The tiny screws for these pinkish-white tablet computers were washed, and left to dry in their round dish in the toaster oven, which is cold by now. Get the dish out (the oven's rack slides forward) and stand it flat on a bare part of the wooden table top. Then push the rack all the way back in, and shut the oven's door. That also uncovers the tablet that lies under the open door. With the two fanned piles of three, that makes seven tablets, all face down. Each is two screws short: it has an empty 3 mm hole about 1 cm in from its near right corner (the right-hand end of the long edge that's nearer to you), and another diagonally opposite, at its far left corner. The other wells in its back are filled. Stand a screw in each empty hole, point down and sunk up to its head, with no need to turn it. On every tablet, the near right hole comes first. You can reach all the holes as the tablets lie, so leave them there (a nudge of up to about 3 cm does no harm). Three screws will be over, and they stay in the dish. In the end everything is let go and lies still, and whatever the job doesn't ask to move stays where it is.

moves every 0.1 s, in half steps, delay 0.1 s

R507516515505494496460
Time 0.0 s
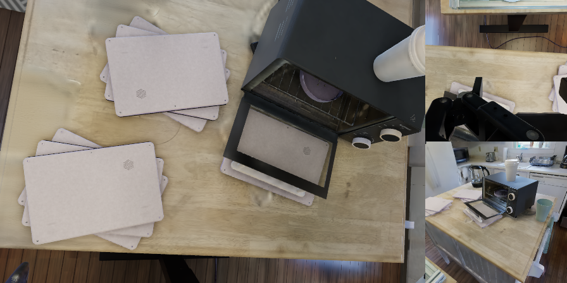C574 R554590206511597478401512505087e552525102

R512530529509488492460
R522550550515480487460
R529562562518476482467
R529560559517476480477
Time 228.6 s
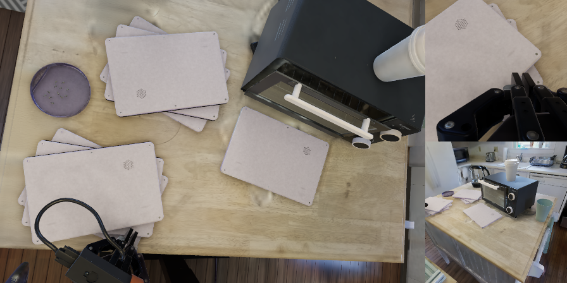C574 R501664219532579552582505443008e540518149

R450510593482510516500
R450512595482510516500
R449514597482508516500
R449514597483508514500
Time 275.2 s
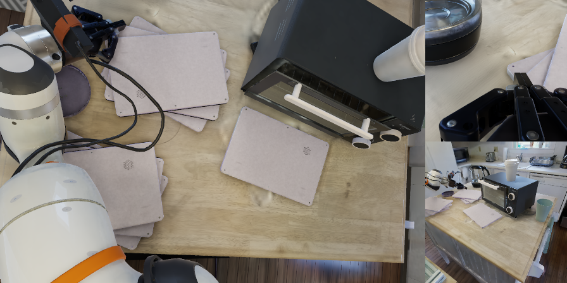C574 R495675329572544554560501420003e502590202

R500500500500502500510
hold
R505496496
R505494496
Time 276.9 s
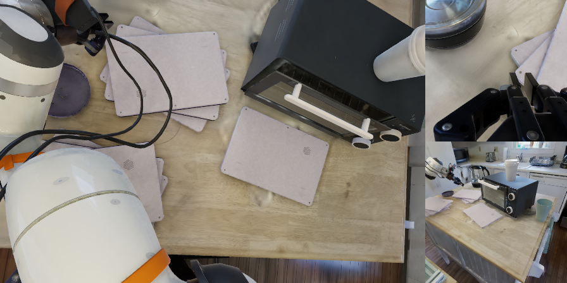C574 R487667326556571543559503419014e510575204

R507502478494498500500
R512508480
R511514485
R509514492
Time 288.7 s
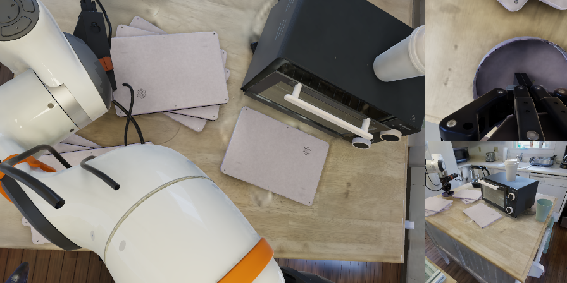C574 R466681293500600501522501403002e526560205

R539398487504500483498
R567410477507500471498
R586432468509500461498
R573458469507500468498
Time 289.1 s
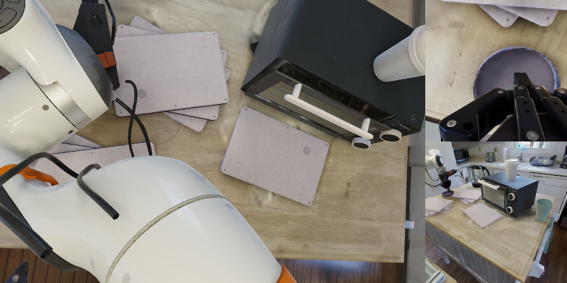C574 R471672292508600504523502403002e526554201

R575476465507500465498
R581482465507500462498
R567482474507500468498
R570478471508500467498
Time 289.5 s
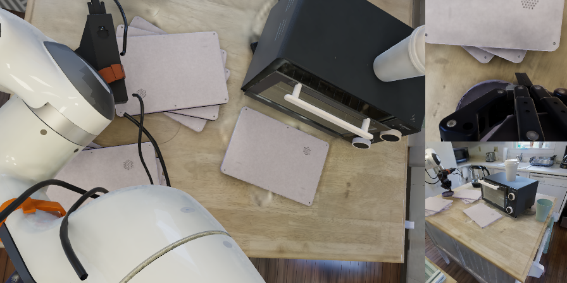C574 R483671288526596508523502403002e525548196

R576474472508500464498
R564474477507500468498
R569474475508500467498
R576474475510500462498
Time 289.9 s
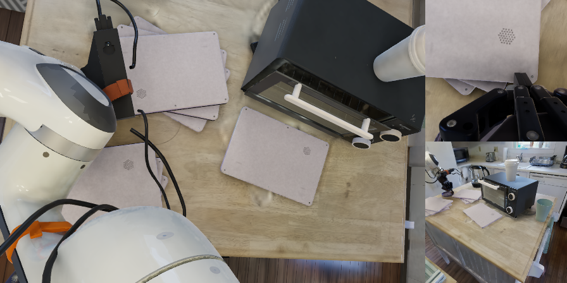C574 R493671284540591512524502403002e524546193

R564474479508500469498
R567474477508500467498
R573472474510500462498
R560472480510500468498
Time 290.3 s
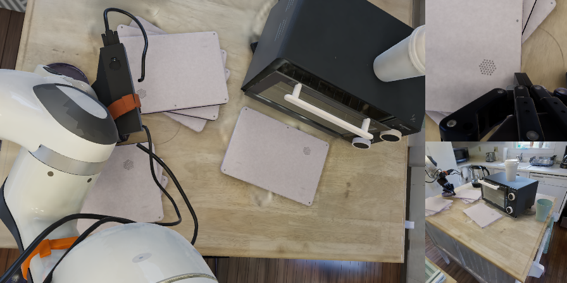C574 R503671280554583515525501403002e522544191

R563474478510500465498
R570474477510500462498
R558474482508500469498
R562474481508500467498
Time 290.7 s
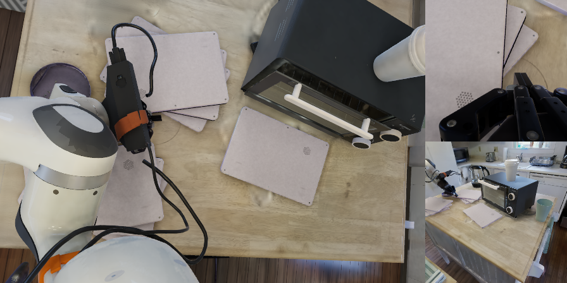C574 R516670276569570519526501403002e520544189

R564474482510500465498
R556474486510500468498
R548486488509500471498
R539494493508500475498
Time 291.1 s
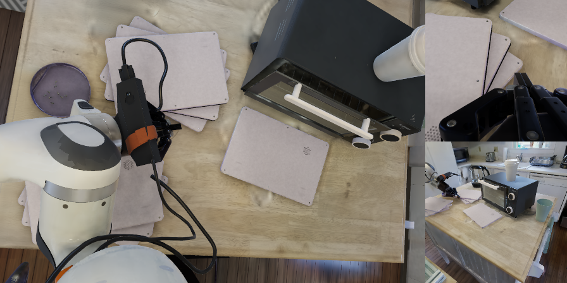C574 R526669272579558521526500403002e518544188

R531498497507500478498
R525502502507502481498
R520500504506502482498
R512498508507500484498
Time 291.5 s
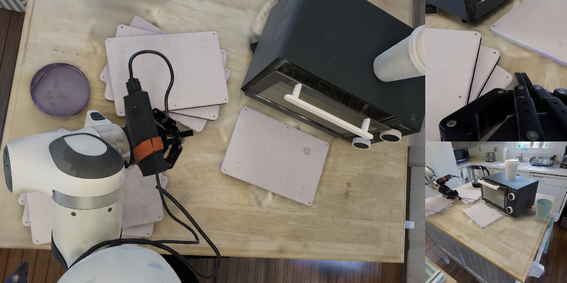C574 R532671269583551522526500403002e517545188

R503494510505500488498
R498498513505500490498
R493500514505500493498
R492502515503500495498
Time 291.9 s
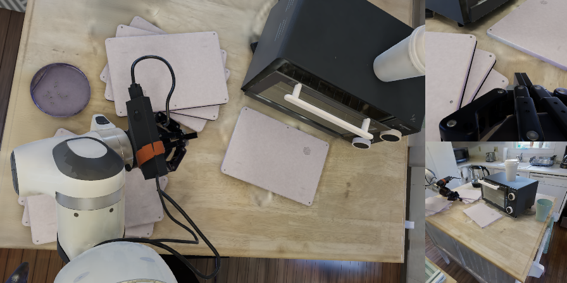C574 R535672268586546523526500403002e515547189

R490502516
R489500518
R487498519
R486496520
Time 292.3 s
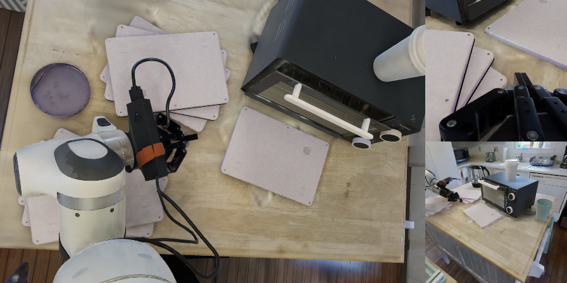C574 R536674267586545523526499403002e515547189

R486494520
R487494522
R487492522
R487494519
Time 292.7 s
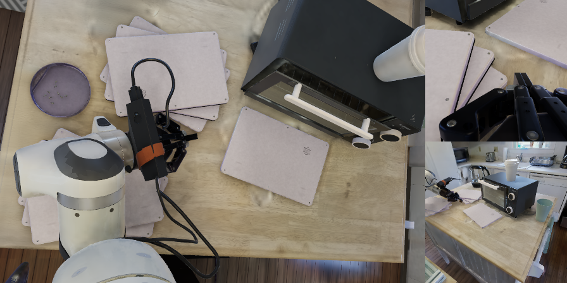C574 R535674268586545523526500403002e514548190

R490496513
R494498508
R497500503
hold
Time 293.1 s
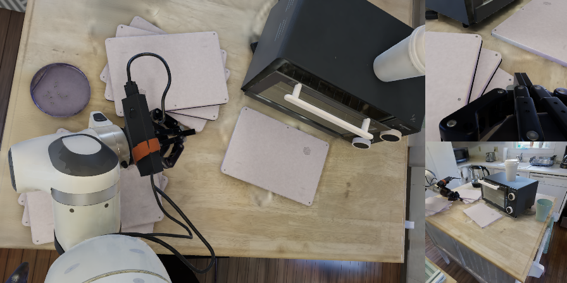C574 R534673270587544524526501403002e513549190

hold
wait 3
R515504505
R525506510
R531508515
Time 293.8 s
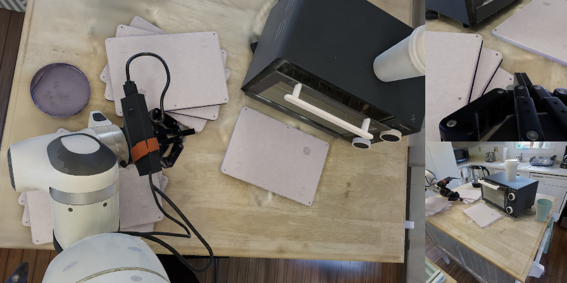C574 R534673270587543524526501403002e513550191

R533510517
R527514516
R521516516
R513514512
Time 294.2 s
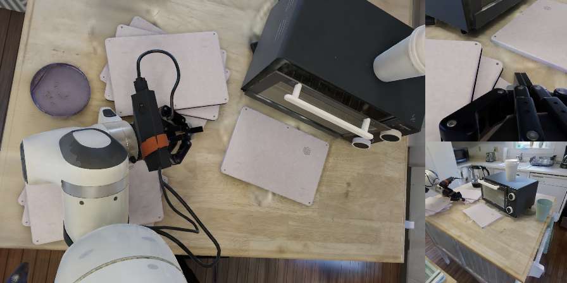C574 R539673272588542522525500403002e515550192

R508516512
R502518511
R501518510
R501516510
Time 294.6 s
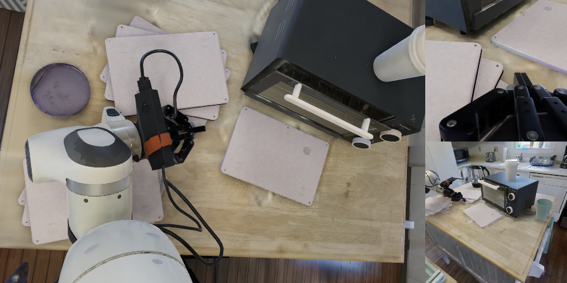C574 R540674272588542522525500403002e515550192

R501514510
R499512511
R499512511
R501510510
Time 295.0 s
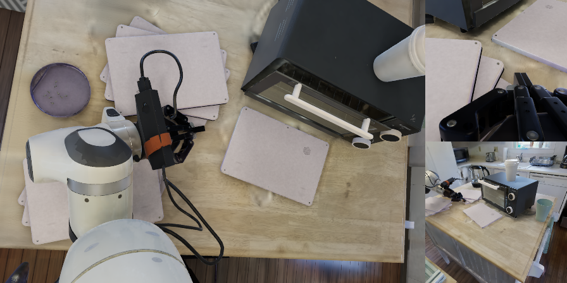C574 R540675273588543523525500403002e515551193

R502508506
R500504503
hold
hold
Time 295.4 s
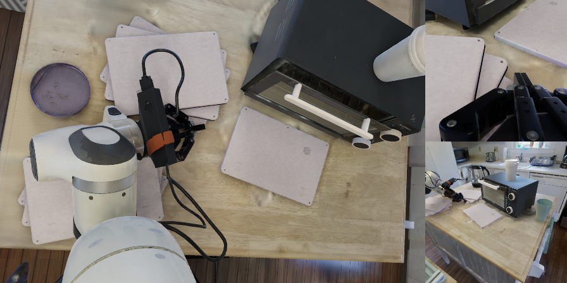C574 R541676274587544523526500403002e515551193

hold
R499500498
hold
hold
hold
hold
hold
R502500499
hold
R500502500
hold
hold
hold
hold
R500502500
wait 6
R500502500
hold
hold
R500502500
R499502498
hold
R499502498
hold
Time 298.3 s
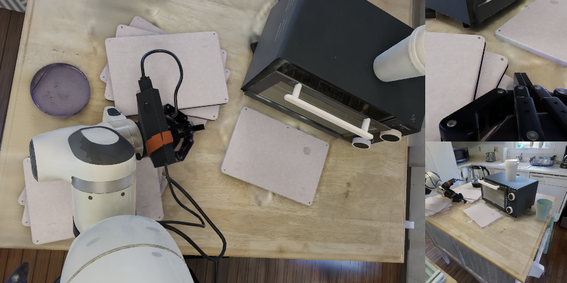C574 R540677274587544524526500403002e515552193

hold
hold
hold
R500502500
R500504500
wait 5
R500500500
R497500500
hold
hold
R499500498500500500514
R499500498500500500512
R499500498500500500510
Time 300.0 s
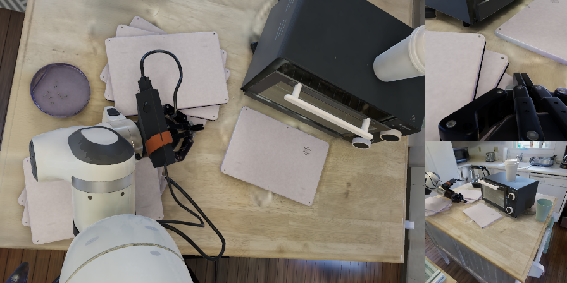C574 R540677274587544524526500403008e515552193

R499498498
R499496498
R499492498
R492480497498500510500
R485468495496500517500
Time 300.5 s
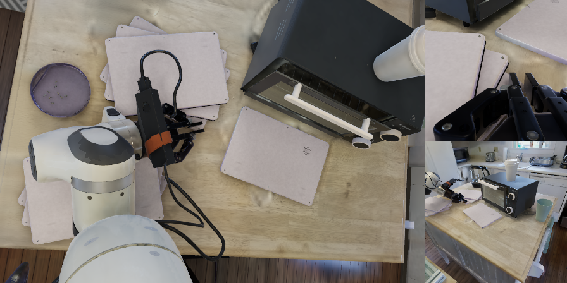C574 R540677274587544524526500403014e514552193

R474460491492500531500
R467456480487502543500
R467454470482502550500
R467452465480500554500
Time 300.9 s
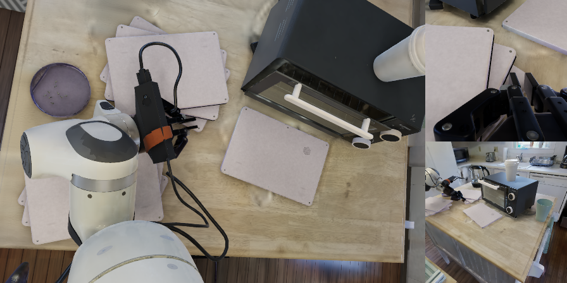C574 R535676275582553524526503404014e517548192

R480460464483498538500
R493472467488498523500
R501484467492498512500
R500496469492498507500
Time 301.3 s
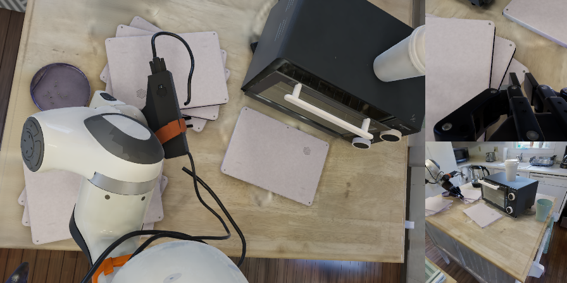C574 R531670275569569520525503403014e526539187

R502500472491498505500
R503498476493500504500
R504494483495500504500
R505490490
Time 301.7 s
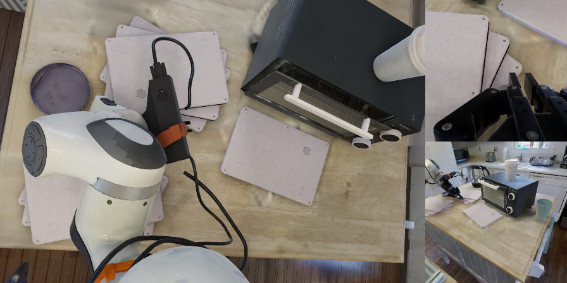C574 R531671272568571519526501403014e526538187

R503492495
R500496497
hold
hold
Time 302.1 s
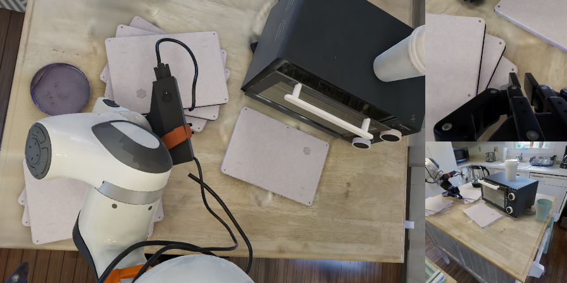C574 R531669271567572518526501403014e528536185

R498504501
R500504503
R500504503
R500504503
R500504503
R500504503
R500504503
R477494510498502507494
R452486518497502515494
R426484527497502524500
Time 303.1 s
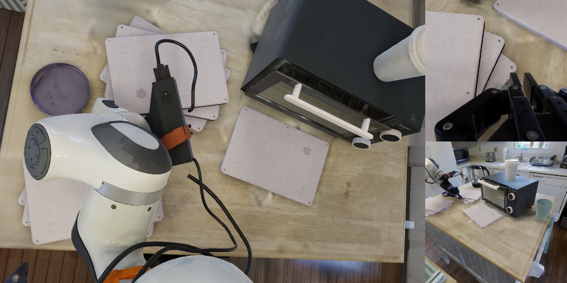C574 R530669271566573518525501403010e528536185

R410482533495502528500
R405484534495502531500
R430488529497502524500
R428492530495502525500
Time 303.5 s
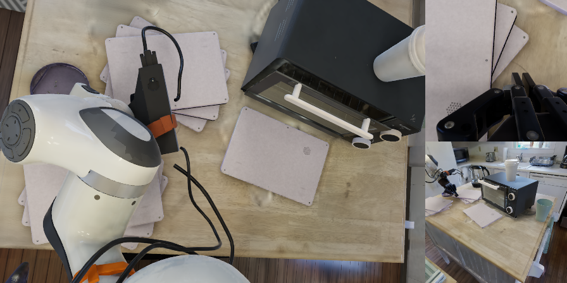C574 R517668274555582515523502403008e528536185

R423496529494502526500
R412498533493504529500
R428500530495502522500
R424502531494502524500
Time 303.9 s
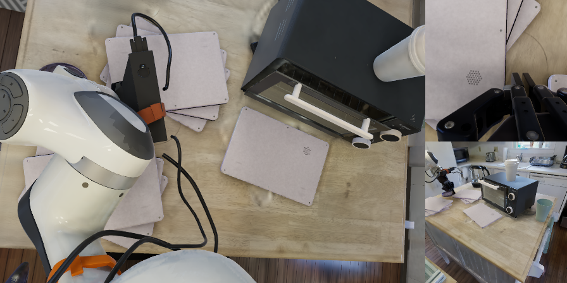C574 R506666277543590512521504402008e529537186

R417504532492502525500
R406504535491502529500
R425504533494502524500
R424504534494502524500
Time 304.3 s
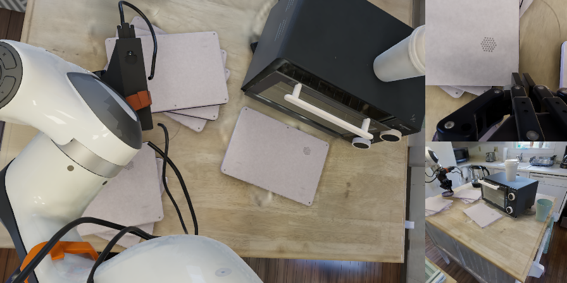C574 R494665280531595509518503402008e529539189

R418506533492502525500
R410504533492502528500
R423504529494502524500
R430508529494502521500
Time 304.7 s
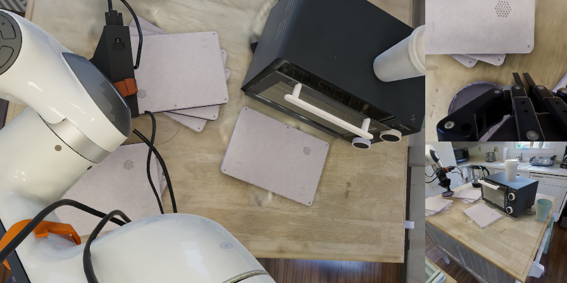C574 R483665283518598506515503401008e529542192

R440512525493500519500
R443514523493500516500
R450514522495500515500
R457512518495500512500
